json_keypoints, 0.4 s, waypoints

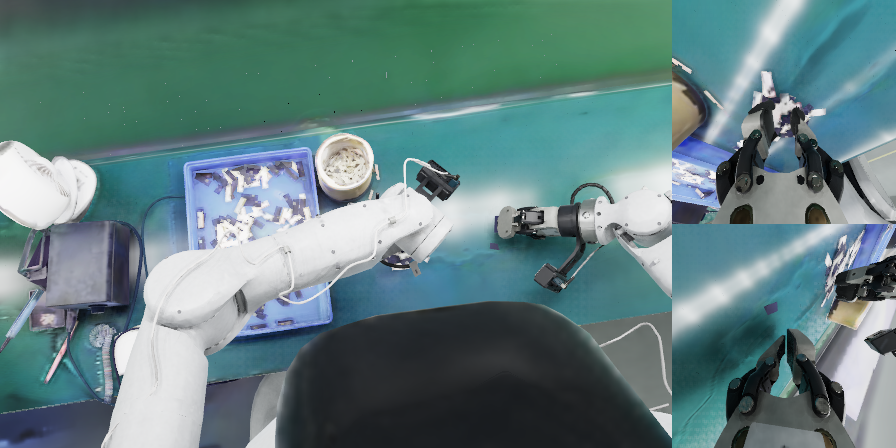R 343 -314 25, 19 74 -64, 17 62 77, 1. L 354 -132 26, 12 -14 -98, -75 -66 0, 19. Camera 184 29 978, 21 -3 -98, -15 -99 0
{"right": {"points": [319.4, -402.8, 102.5, 340.9, -320.3, 17.4, 344.5, -307.3, 33.4]}, "left": {"points": [339.3, -115.9, 143.7, 339.1, -145.2, 25.7, 368.7, -119.1, 25.7]}}

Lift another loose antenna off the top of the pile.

{"right": {"points": [319.5, -403.7, 100.6, 341.1, -321.0, 15.8, 344.4, -308.6, 31.1]}, "left": {"points": [337.9, -116.8, 141.1, 337.2, -146.3, 23.1, 366.9, -120.1, 23.1]}}
